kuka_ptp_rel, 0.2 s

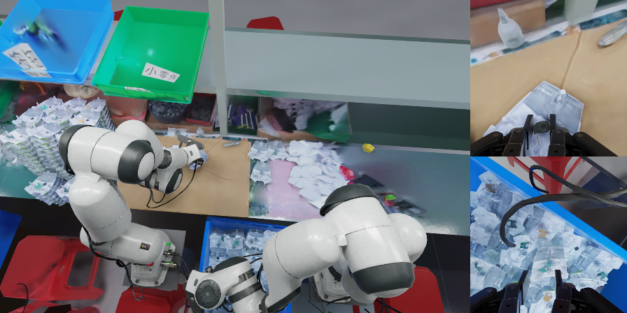R joints 58 16 44 -138 -21 147 -3, -120 91 67, 1 0 -100, 85 53 0, 35. L joints -11 18 -3 -164 4 209 2, 429 258 28, 43 -16 -89, -35 -94 0, 24. Camera -49 31 1155, 40 3 -91, 8 -100 0

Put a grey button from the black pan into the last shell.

R: GRIP(34.5)
L: PTP_REL {A1 -0.02, A2 -0.06, A3 -0.03, A4 0.00, A5 -0.09, A6 -0.06, A7 0.02}
L: GRIP(3.8)
